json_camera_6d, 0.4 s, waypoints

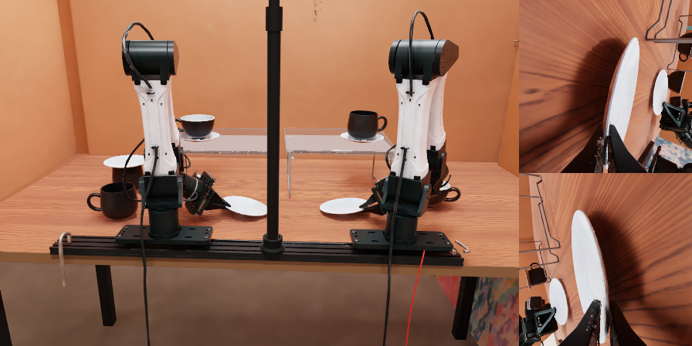R 274 89 1076, -61 34 72, 42 90 -7, 5. L -88 84 1087, 77 41 49, 51 -86 -8, 5. Camera 443, 0 -95 -31
{"right": {"position": [0.274, 0.089, 1.076], "rotation": [0.673, -0.261, 0.691, 0.423, 0.903, -0.070], "gripper": 0.005}, "left": {"position": [-0.088, 0.084, 1.087], "rotation": [-0.386, -0.312, 0.868, 0.512, -0.855, -0.080], "gripper": 0.005}}

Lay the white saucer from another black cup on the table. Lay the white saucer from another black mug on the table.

{"right": {"position": [0.268, 0.102, 1.072], "rotation": [0.672, -0.213, 0.709, 0.400, 0.910, -0.106], "gripper": 0.003}, "left": {"position": [-0.088, 0.097, 1.083], "rotation": [-0.389, -0.268, 0.882, 0.515, -0.857, -0.033], "gripper": 0.004}}
